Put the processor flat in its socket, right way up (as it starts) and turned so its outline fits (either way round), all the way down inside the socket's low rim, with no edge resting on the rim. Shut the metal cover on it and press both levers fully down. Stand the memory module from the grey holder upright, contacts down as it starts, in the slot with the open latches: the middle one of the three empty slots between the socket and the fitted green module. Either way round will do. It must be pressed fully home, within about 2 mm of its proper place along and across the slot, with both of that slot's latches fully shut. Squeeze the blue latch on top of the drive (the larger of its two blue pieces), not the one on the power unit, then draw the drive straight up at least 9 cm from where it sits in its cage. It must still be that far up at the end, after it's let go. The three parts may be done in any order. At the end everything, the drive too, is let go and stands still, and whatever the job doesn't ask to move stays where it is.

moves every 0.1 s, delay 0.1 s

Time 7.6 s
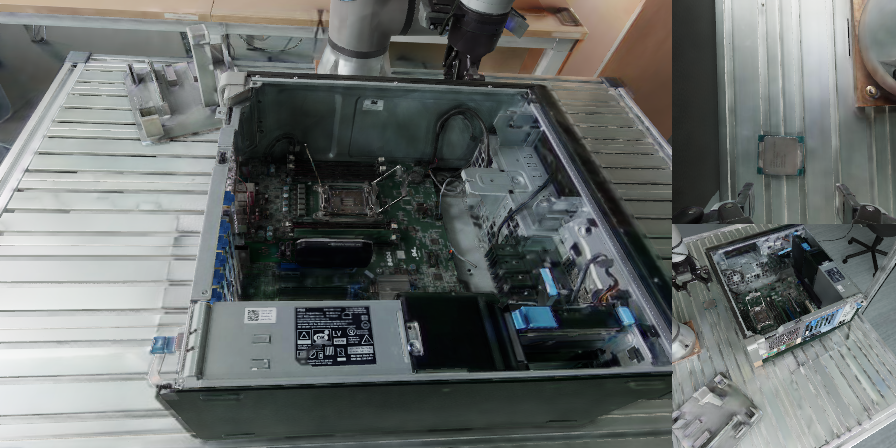C551 R559610403500600500500500600064

R499503499
R500503499
R499503499
R499503500
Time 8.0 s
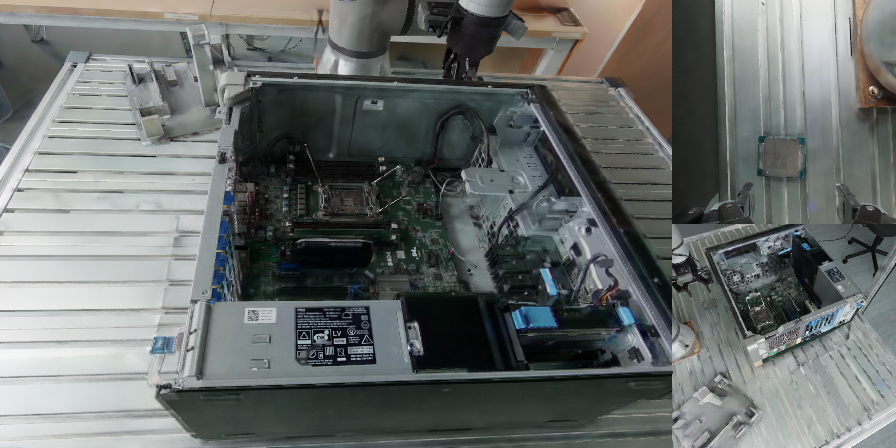C551 R559611402500600500500500600064

R499503500
R499502499
R499503499
R499503499
